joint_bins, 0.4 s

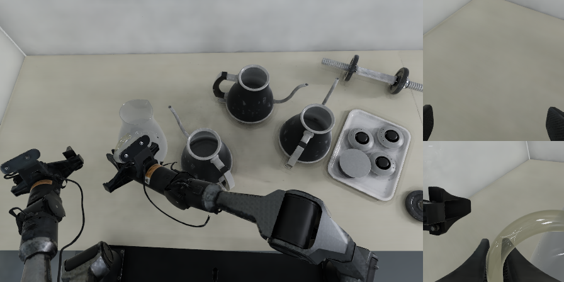R joints 69 124 -86 19 -18 5, 250 275 192, 44 85 -29, 78 -52 -34, 11. L joints 30 55 -19 -6 3 5, 238 441 180, 71 42 -57, 51 -86 0, 98. Camera 4 -2 869, 40 4 -92, 3 -100 -3

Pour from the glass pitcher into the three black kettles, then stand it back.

129 150 118 140 124 111 0 128 128 128 128 128 128 253
